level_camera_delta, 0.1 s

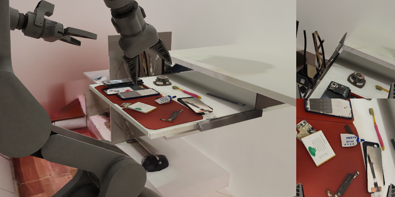R 11 224 896, 29 79 54, 84 -48 25, 112. L -244 177 1221, 77 33 55, 64 -30 -71, 119. Camera 389, 0 33 95, 100 0 0

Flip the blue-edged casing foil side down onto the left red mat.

R506486528497488494497
